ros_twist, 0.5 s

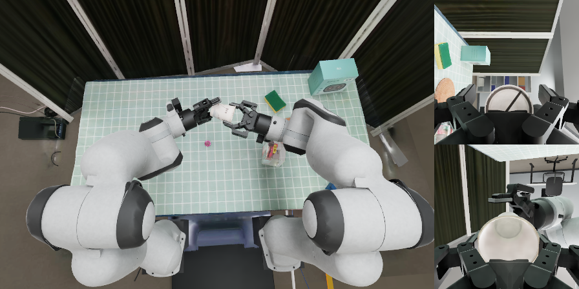R 437 -39 284, 36 93 0, -93 36 0, 66. L 474 -4 282, 42 -91 0, 1 0 100, 85. Camera 52 20 1127, 30 -1 -95, -4 -100 0

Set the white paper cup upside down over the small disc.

right_twist: {linear: {x: 0.000, y: 0.000, z: 0.000}, angular: {x: 0.00, y: 0.01, z: 0.00}}
right_gripper: {position: 0.066}
left_twist: {linear: {x: 0.002, y: -0.002, z: -0.003}, angular: {x: 0.00, y: 0.00, z: 0.00}}
left_gripper: {position: 0.048}
